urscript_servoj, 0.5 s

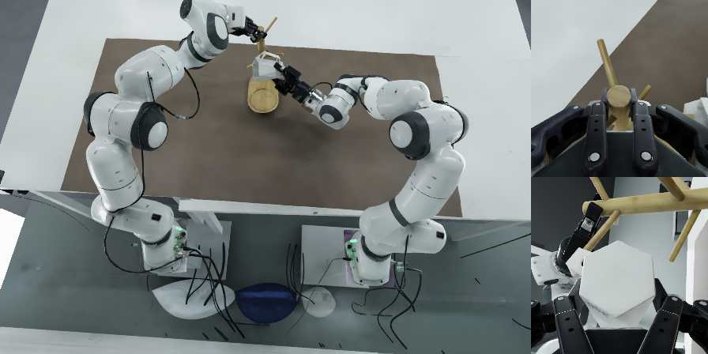R joints -12 28 36 -122 134 108 -76, 597 8 209, 45 84 30, 9 29 -95, 68. L joints -16 19 -15 -94 -44 148 67, 720 59 273, 41 -64 -65, -85 -53 -1, 26. Camera -212 0 1186, 35 1 -94, 6 -100 1
servoj([-0.2173, 0.4914, 0.6324, -2.1301, 2.3464, 1.8898, -1.3193]) # right
rq_move(58) # right
servoj([-0.2778, 0.3307, -0.2691, -1.6319, -0.7657, 2.5908, 1.1647]) # left
rq_move(180) # left

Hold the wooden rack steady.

servoj([-0.2533, 0.4083, 0.6889, -2.2230, 2.5074, 1.8707, -1.2671]) # right
rq_move(173) # right
rq_move(255) # left
